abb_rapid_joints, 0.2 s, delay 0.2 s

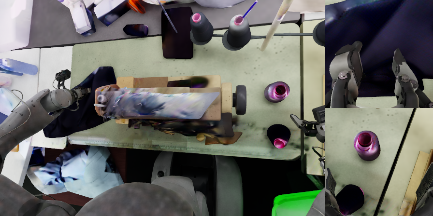R joints -105 -65 138 -114 -33 -45 65, 350 -452 195, 76 30 -58, 36 -93 0, 121. L joints 156 30 -118 -86 -41 22 -20, 431 488 79, 29 14 -95, 32 -95 -4, 41. Camera 305 -196 947, 5 30 -95, 2 -95 -30
T_ROB_R: MoveAbsJ [-104.8,-65.0,137.6,-113.6,-32.6,-45.4,64.6], vmax, fine, tool0;
T_ROB_R: g_MoveTo 120.6;
T_ROB_L: MoveAbsJ [155.6,29.8,-117.6,-86.2,-40.5,21.6,-19.8], vmax, fine, tool0;
T_ROB_L: g_MoveTo 40.8;

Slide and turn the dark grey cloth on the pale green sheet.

T_ROB_L: MoveAbsJ [160.8,38.8,-123.6,-83.3,-46.9,25.9,-18.6], vmax, fine, tool0;
T_ROB_L: g_MoveTo 41.5;
